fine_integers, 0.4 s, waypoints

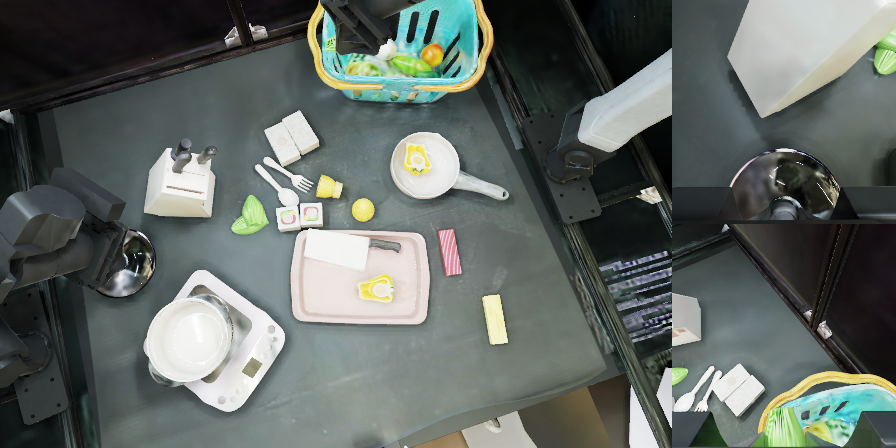R 243 -150 192, 40 59 -70, 81 -58 -2, 33. L 90 293 56, 25 -32 -91, -78 -63 0, 22. Camera -116 -4 723, 21 -8 -97, -34 -94 0
24292,-14998,19235,-23180,-11794,-9558,3259,8964,29251,5587,26208,-12571,5574,2182

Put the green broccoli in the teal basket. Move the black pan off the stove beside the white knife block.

25655,-20415,18165,-23226,-12714,-8950,2218,9043,29341,4322,26247,-12696,5409,1059
